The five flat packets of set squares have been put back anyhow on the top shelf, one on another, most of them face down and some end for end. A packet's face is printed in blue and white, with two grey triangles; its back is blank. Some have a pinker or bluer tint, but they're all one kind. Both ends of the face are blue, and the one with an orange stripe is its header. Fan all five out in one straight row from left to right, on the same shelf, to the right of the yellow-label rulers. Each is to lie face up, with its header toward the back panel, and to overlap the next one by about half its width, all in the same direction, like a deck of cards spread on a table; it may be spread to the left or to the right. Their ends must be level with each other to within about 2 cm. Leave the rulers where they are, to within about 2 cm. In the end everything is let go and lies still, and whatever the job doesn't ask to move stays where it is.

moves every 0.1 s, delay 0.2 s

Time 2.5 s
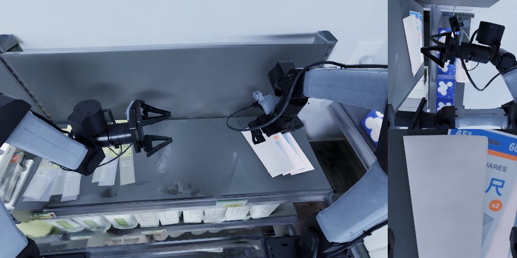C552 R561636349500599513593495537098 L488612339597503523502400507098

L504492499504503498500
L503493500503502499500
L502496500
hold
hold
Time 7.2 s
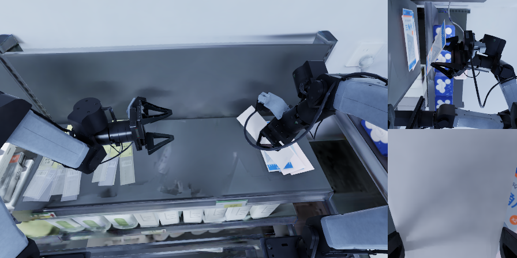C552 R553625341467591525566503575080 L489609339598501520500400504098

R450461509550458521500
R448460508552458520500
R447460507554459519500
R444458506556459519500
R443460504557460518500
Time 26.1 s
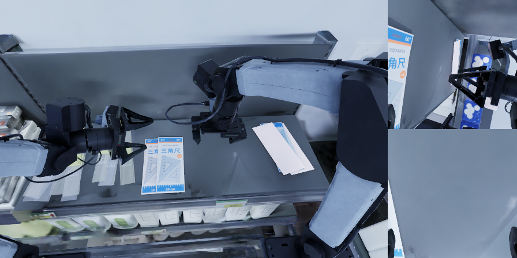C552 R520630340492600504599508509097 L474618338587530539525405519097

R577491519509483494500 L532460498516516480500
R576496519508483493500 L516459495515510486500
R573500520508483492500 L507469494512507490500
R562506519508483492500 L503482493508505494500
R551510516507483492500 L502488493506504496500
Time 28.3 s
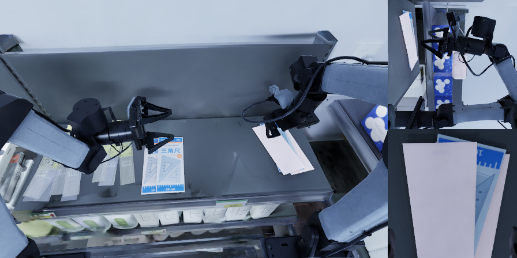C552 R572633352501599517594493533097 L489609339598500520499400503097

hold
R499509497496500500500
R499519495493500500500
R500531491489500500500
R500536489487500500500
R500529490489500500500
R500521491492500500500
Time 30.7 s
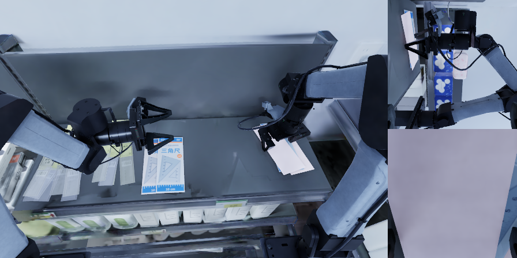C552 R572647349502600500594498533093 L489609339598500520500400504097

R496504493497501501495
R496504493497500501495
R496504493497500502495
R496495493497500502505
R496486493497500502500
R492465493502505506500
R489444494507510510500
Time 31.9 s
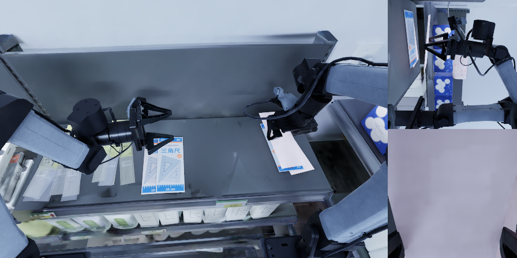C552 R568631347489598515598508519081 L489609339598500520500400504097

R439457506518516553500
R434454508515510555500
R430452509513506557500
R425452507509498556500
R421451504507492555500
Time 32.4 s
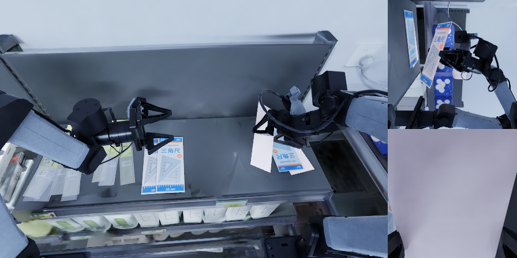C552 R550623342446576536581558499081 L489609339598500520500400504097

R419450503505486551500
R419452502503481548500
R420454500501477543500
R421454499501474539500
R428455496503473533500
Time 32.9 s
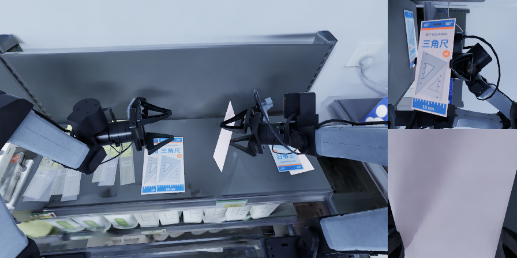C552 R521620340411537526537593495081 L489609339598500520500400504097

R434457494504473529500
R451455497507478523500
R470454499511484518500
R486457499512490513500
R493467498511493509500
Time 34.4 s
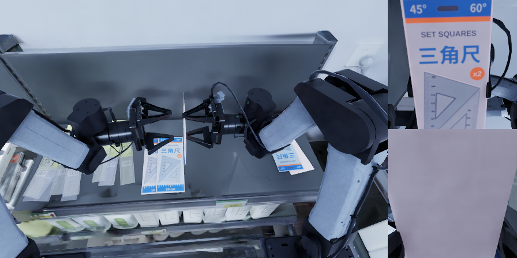C552 R495611338400501492501600496081 L489609339598500520500400504097

R500498501
hold
hold
hold
L507498494501502500500
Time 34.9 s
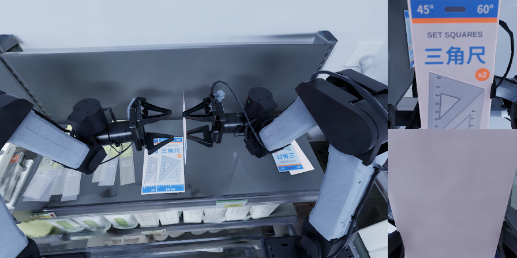C552 R495609338400500492500600497081 L489609338598500520500400504097

L513497487502505500500
L520497480501507500500
L523497476501509500500
L521498478501508500500
L517497481501507500500
L511497487500504500500
L507497491500503500500
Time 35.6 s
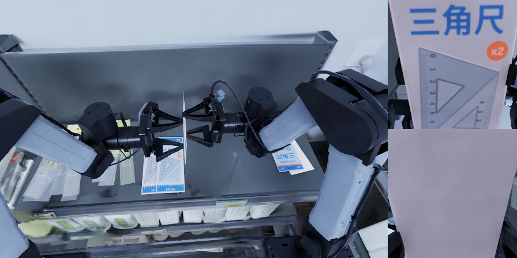C552 R495609338400500492500600497081 L496609331599500510500400503097

L504497496
L502497497
L501497498
L501497498
L501497498500500499477
L501497498500500499477
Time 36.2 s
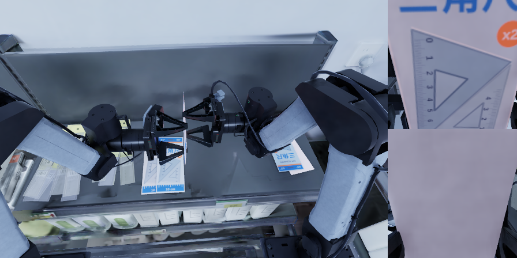C552 R495609338400500492500600497081 L499609328600501507500400503097

L501498498500500500487
L501501499499501501495
L501501498499501501495
L501502499499501501495
L501502499499501500505
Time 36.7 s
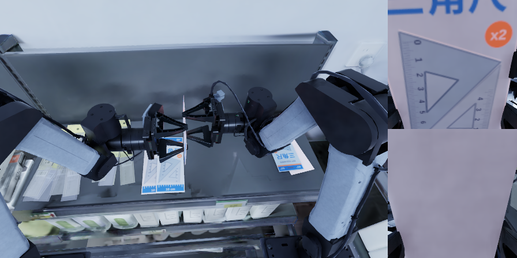C552 R495610338400500491501600497080 L499608328600500508499400501081

L501502499
L501502499
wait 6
R500500500500500500518
R500500500500500500518
R500500500500500500512
R501500500 L497497504
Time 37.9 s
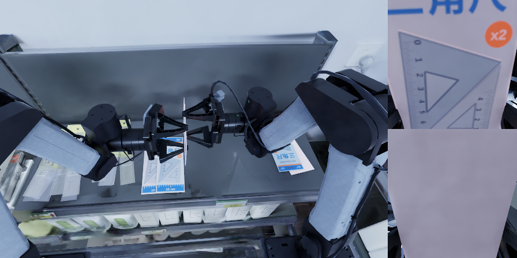C552 R495610338400500491501600497091 L499609328600500506500400502081

R509500501 L497496505
R518500501 L498496504
R539500504503509496500 L498496503
R558501507505519492500 L498496503
R568503508508527484500 L498498502499497502500
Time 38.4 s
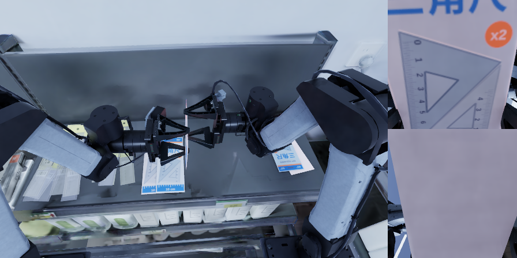C552 R497609339400501492501600497097 L500610327600500505500400504081

R567510510509532477500 L499500501497495505500
R565525511505532467500 L499504499492491513500
R566541510500532460500 L499509496489488520500
R568552508494527452500 L498518495486486529500
R570551507492523447500 L497529494483486536500
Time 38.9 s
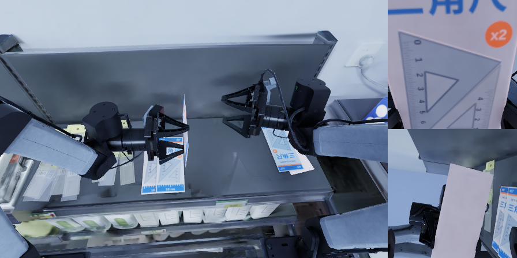C552 R522602345406515531521597514097 L499608328599506510505400507081

R570550503489514443500 L495538496483488543500
R570551497485508441500 L491542496484490548500
R571553493479500441500 L487545492486494553500
R571555491474495442500 L482547488487497556500
R569558487470488445500 L479550485489502559500
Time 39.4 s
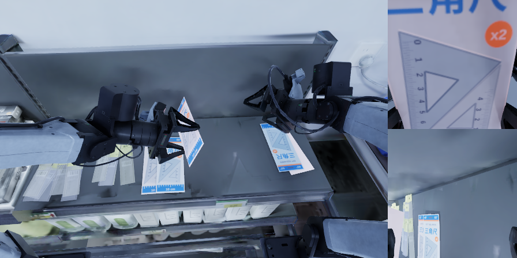C552 R547611354443562554575567502097 L502610329588544519539411524081

R566556484467484449500 L474556483489506562500
R555552480468482458500 L469558480490511564500
R546547480470482466500 L465554480491515565500
R532537478478487478500 L463551480492518562500
R521528480485492486500 L461548480493520560500
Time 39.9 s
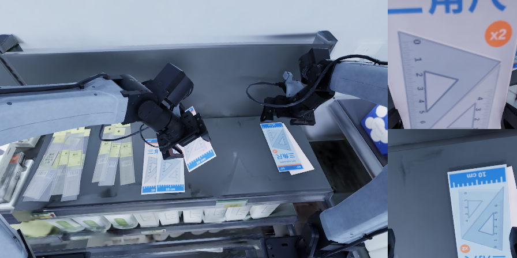C552 R568629358487595527599513503097 L505622329547588510584452526081

R513516483490495493500 L460542481494515545500
R508512484492497496500 L463534483495510531500
R506512483491498497500 L466524486496506520500
R505512483491499498500 L473521491497504514500
R504512483492500499500 L478522492497503511500
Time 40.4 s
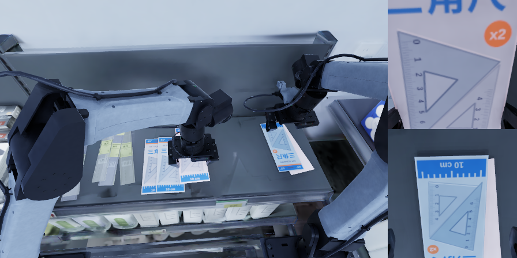C552 R574635357499598518599499511097 L502638325502600501599498511081

R504512483492500499500 L481523493497502510500
R503511485493500499500 L483520494498502509500
R502508488494500499500 L485517494498501508500
R501504492496500500500 L484515494498501508500
R500501496 L485515494498501508500
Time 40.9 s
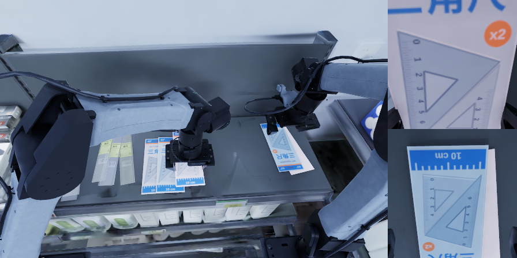C552 R575637355500599514599498511097 L500643324498600501600502509081

R500500498 L484514493497501509500
L484512493497501509500
L483511493497501509500
L484509493498501508500
L484509493498501508500
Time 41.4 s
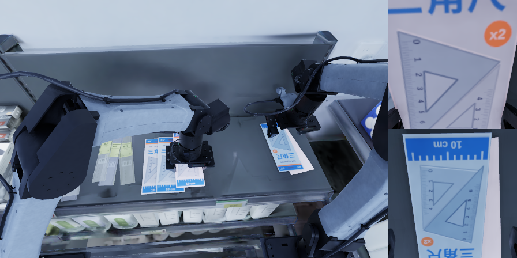C552 R575638353501599511599498512097 L500645324498600501600502509081

L484509493497501508500
L486507493497501508500
L489505494498501506500
L492502496498501504500
L496500498
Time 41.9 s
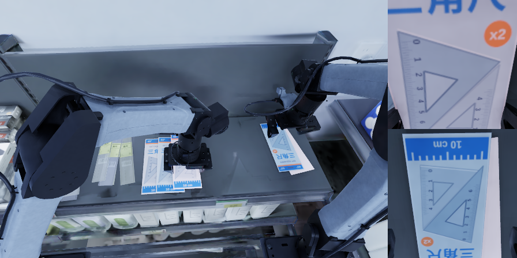C552 R575638353501599511599498511097 L498647324494600500599506509081

L498499499
hold
hold
hold
hold
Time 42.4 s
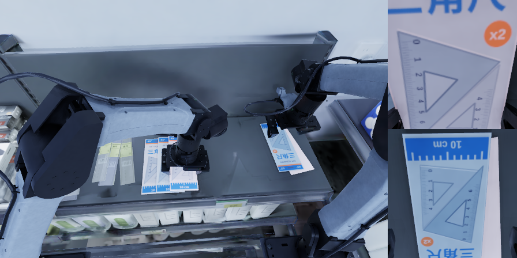C552 R575638353501599511599498511097 L496647323491600498599509508081

R500506497498500500500 L501499500501500499518
R500513493496500500500 L501499500501500499518
R500519491493500500500 L501499500501500499512
R500523491492500500500 L502498501
R500520494493500500500 L502498501
R500516495495500500500 L502498501
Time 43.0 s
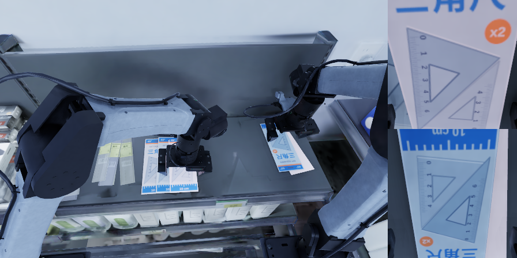C552 R575641351500600506599499512097 L495647322490600498599510508097

R500511497496500500500 L502498501
R500509498 L502497501
R500509498498500500500 L502497501
R500508499498500500500 L501497501
R500506499 L501497501
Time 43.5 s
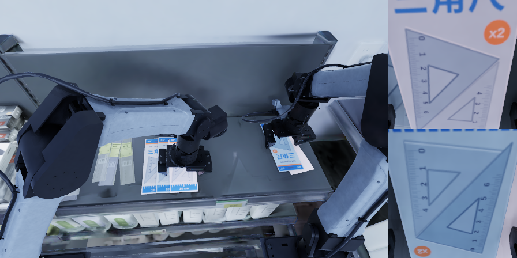C552 R575647349500600498599500512097 L496647322491600498599510508097

R500505500 L501497501
R500505500 L500497500
R500505500 L500497500
R500505500 L500497500
R500505500 L500498500
R500505500
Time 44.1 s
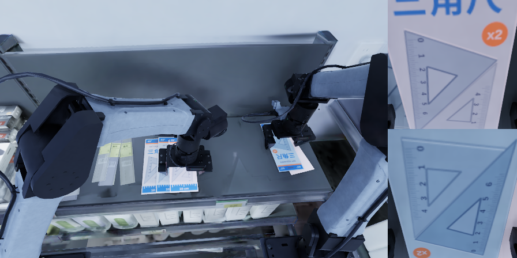C552 R575647348500600498599500512097 L496647323491600499599509508097

R500504500
R500504500
R500505500 L499490500
R500505500499500498500 L498480500
R500505500499500498477 L487456500499500499500
R500505500499500499478 L477436501498500497500
R498500500499500500488 L456428502498499496500
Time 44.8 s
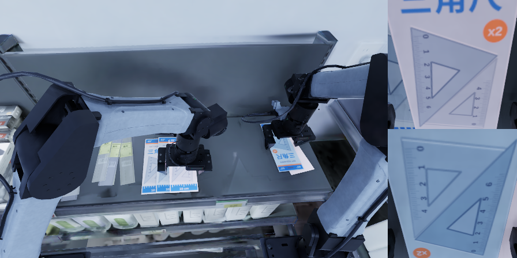C552 R575648348501600498599499512093 L495645322491600499599509508097

R497496499499500501495 L440430501497499496500
R497487499499493501495 L426446497496501498500
R498478500499486501495 L418462493495503500500
R498477500499465502505 L416476491494504500500
R499477503500447502500 L417480494495505499500
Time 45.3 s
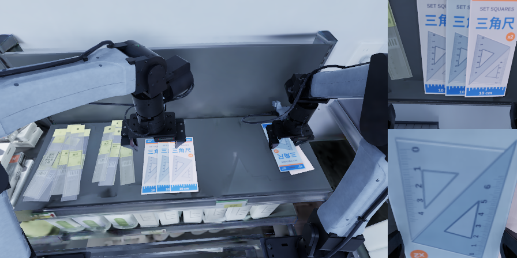C552 R576647348503600497599497514081 L476617326498600503599501512097

R498482503501433503500 L419483495496506499500
R498485503502426503500 L421486497496507499500
R499488504503427503500 L432491496496508499500
R499491505503430503500 L443495496496508498500
R499492505503444502500 L463499496496509498500
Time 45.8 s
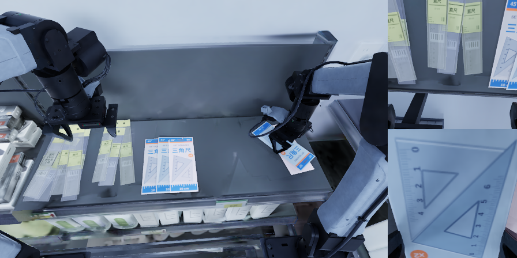C552 R576645348503600495571502571080 L439606326499600503599501516097

R498494505504457502500 L477501497497508498500
R498498504503473502500 L492503498497507498500
R498501502503484502500 L499503499497506498500
R498501501502492502500 L503503499498504498500
R498502501502495502500 L503503499498502498500
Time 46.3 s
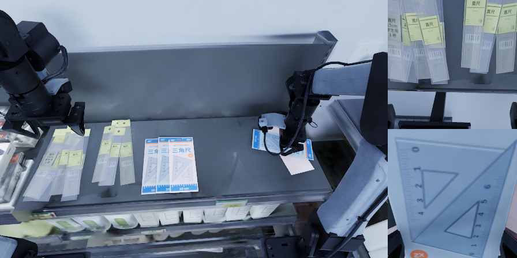C552 R577646349503600497521502598080 L424605325498600501599502511097

R498500502502497501500 L503503500498501497500
R498500501 L503503500498501497500
R498499500 L503503500
R498498500 L502503500
R498498500 L501503500
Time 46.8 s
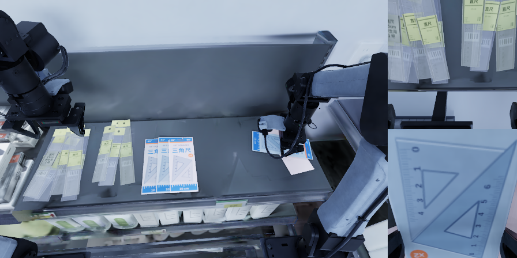C552 R577647349503600498516501599080 L425605324499600501600501509097

R498498500 L501503500
R498498500 L500503501
R498498500 L500502500
R498498500
R498498500
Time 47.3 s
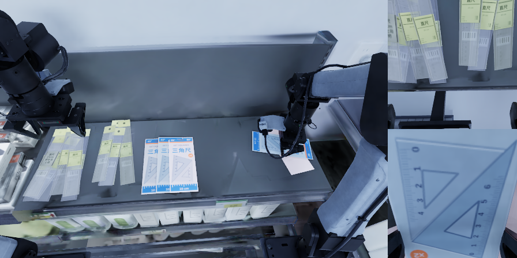C552 R577647349503600499516501599080 L425605324501600500600499509097

R498498500
R498498500
R498498500
R498498500
R499498500
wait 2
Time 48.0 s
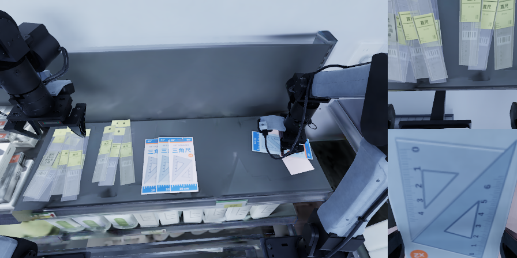C552 R576647350502600499515501599080 L425605324501600499600499509097

hold
hold
hold
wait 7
R501500500500501500518
R501499501500501500518
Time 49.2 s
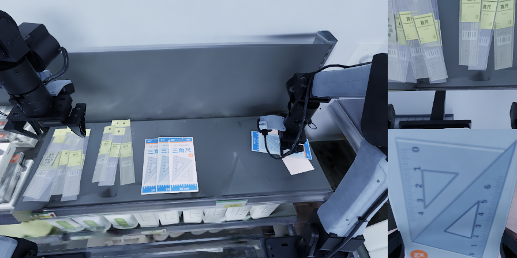C552 R576647349501600499515501599080 L425605324501600499600499509097

R501499501500500500512
hold
R500489502
R500480503
R500475505501520500500
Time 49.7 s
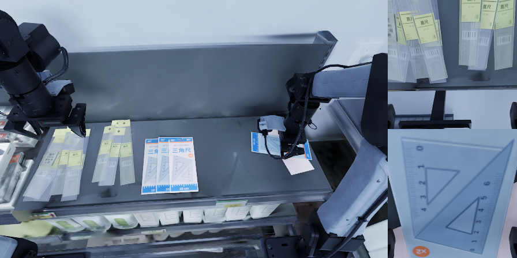C552 R576647349501600498515501599097 L425605324501600499600499509097

R500475506502539500500
R500484503502560501500
R499491501501572502500
R499495501502580502500
R499496503503584503500
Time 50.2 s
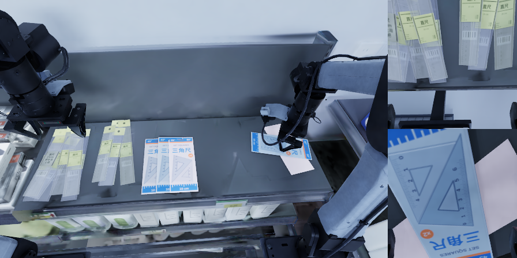C552 R576639351501600501548499588097 L425605324501600499600499509097

R499496505504586503500
R500498505504587504500
R499500505505587505500
R499501506505587505500
R499502506506587506500
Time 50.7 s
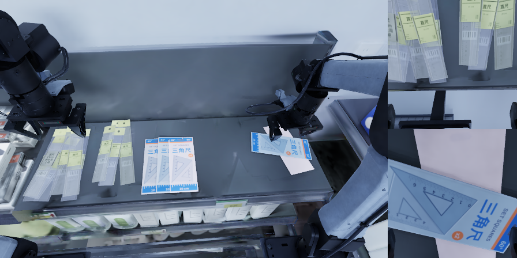C552 R576637350501600502600499507097 L425605324501600499600499509097

R499502508506588507500
R499503508507587507500
R499502509507585508500
R499502508507576507500
R499502508506567507500
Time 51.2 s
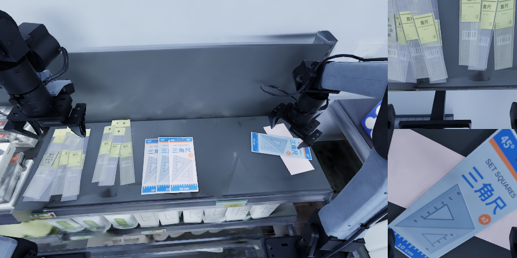C552 R575637350500600506557505418097 L425605324501600499600499509097

R499502507505550506500
R499502507504537504500
R499502506504523503500
R499502505503514502500
R499502505503507501500
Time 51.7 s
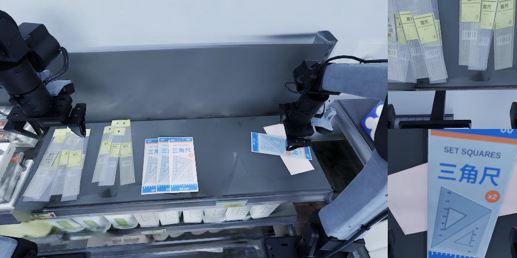C552 R575637352500600509493509401097 L425605324501600499600499509097

R499503504503504501500
R499503504502502500500
R499503504
R500502504
R499502503
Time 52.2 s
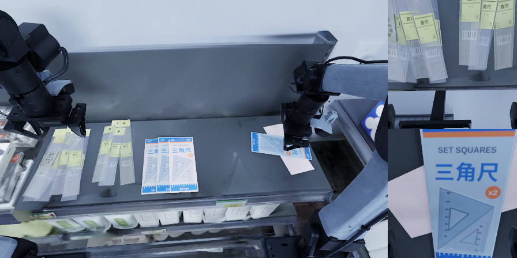C552 R575637352500599511485511402097 L425605324501600499600499509097

R499502501
R499502500
R499502499
R500502499
R500502499
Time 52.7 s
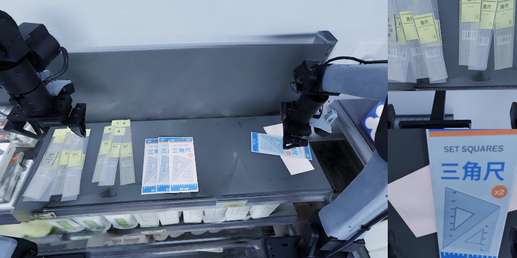C552 R575637353500599512484512402097 L425605324501600499600499509097

R500502499
R500502499
R500502499
R500502499
R500502499
R500502499
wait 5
R499507498498500500500
R497513496495499501500
R497519494493499501500
R497520494493499501500
R497516495494500501500
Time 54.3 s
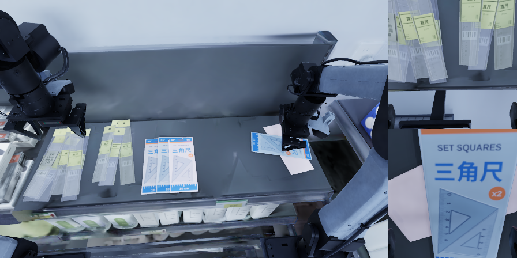C552 R574640352500600509484508402097 L425605324501600499600499509097

R498513496495500501500
R499510497497500500500
R499508498497500500500
R499506498
R500506498498500500500
